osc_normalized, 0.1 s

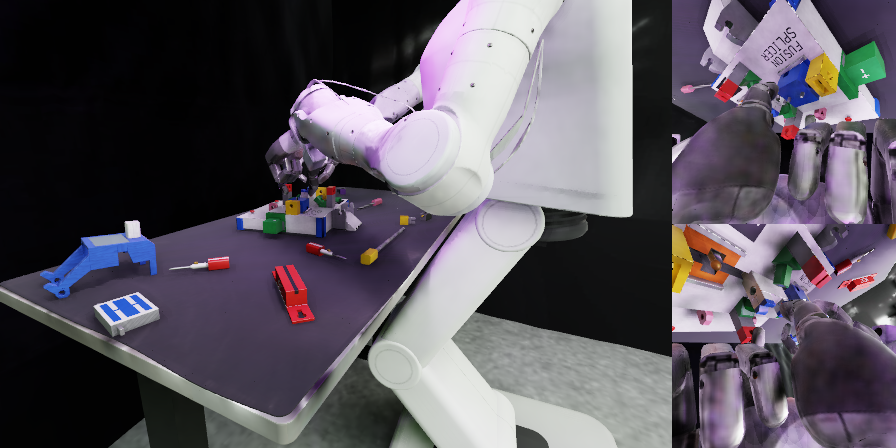R 471 -4 117, -7 50 -86, -99 -17 -2, 31, tips -40 -75 199, -36 -113 198, -18 -75 99, 1 -78 90, 19 -87 80. L 451 96 101, 6 -25 -97, 98 21 0, 53, tips -49 66 200, -48 128 200, -17 75 101, 3 76 93, 21 82 84. Camera -30 775 243, 47 -85 -26, -88 -48 0

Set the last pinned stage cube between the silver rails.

[-0.013, -0.002, 0.009, 0.000, 0.000, 0.000, 0.28, 0.000, 0.000, 0.000, 0.000, 0.000, 0.000, 0.000, 0.000, 0.000, 0.000, 0.000, 0.000, 0.000, 0.000, 0.000, 0.000, 0.000, 0.000, 0.000, 0.000, 0.000, -0.16, 0.000, 0.000, 0.000, 0.000, 0.000, 0.000, 0.000, 0.000, 0.000, 0.000, 0.000, 0.000, 0.000, 0.000, 0.000]
